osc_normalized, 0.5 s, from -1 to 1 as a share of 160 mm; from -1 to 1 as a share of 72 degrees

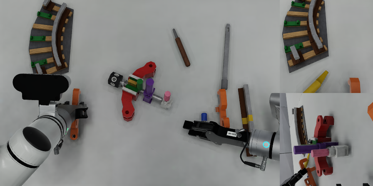R 299 -111 49, 31 84 -44, -16 -41 -90, 35. L 356 173 51, 51 -3 -86, -6 -100 0, 29. Camera 110 14 790, 35 0 -93, 0 -100 0

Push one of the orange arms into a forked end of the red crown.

[0.000, 0.000, 0.000, 0.000, 0.000, 0.000, -0.13, 0.038, -0.003, -0.061, 0.000, 0.000, 0.000, 0.18]
